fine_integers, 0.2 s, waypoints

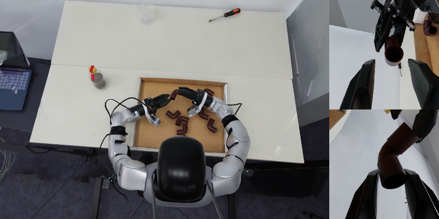R 357 -10 130, 31 94 14, -68 11 73, 24. L 320 43 119, 43 -90 7, -7 -11 -99, 38. Camera -24 53 1003, 32 0 -95, 5 -100 2
35670,-998,12994,-3559,16288,16601,2401,32032,4296,11857,-5429,19123,-21006,3761

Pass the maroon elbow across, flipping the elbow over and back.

35671,-1003,12999,-3562,16280,16608,1024,32921,2627,11612,-5402,19330,-20851,3814
